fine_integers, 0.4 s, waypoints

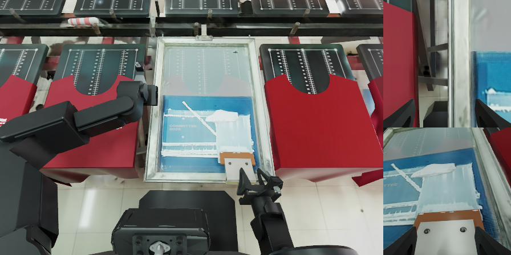R 212 -213 109, 91 8 -40, 1 -98 -18, 55. L 488 140 92, 41 -1 -91, -2 -100 0, 58. Camera 127 -28 711, 36 0 -93, 0 -100 0
21180,-21261,10940,-25020,1371,-16164,5506,48767,13985,9180,30663,-240,6538,5841

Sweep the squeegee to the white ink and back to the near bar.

21134,-21165,10321,-25132,1421,-16223,9468,48795,14003,9191,30660,-230,6561,5960
